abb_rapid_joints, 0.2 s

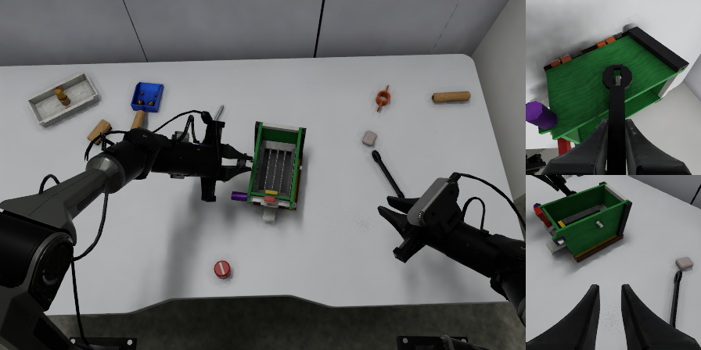R joints -17 65 -19 -99 -46 55, 250 -214 156, 60 61 -53, 72 -70 1, 18. L joints -17 107 -61 -73 42 -26, 353 42 122, 24 -75 -62, 85 -14 50, 14. Camera 9 2 853, 40 0 -92, -1 -100 -1
T_ROB_R: MoveAbsJ [-17.4,65.4,-18.6,-99.0,-46.3,54.7], vmax, fine, tool0;
T_ROB_R: g_MoveTo 18.0;
T_ROB_L: MoveAbsJ [-16.7,107.2,-60.9,-73.4,42.2,-26.3], vmax, fine, tool0;
T_ROB_L: g_MoveTo 13.7;

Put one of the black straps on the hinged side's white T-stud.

T_ROB_R: MoveAbsJ [-17.1,65.8,-18.3,-99.4,-47.0,55.0], vmax, fine, tool0;
T_ROB_L: MoveAbsJ [-17.4,107.0,-61.2,-73.0,41.4,-27.4], vmax, fine, tool0;
T_ROB_L: g_MoveTo 0.0;
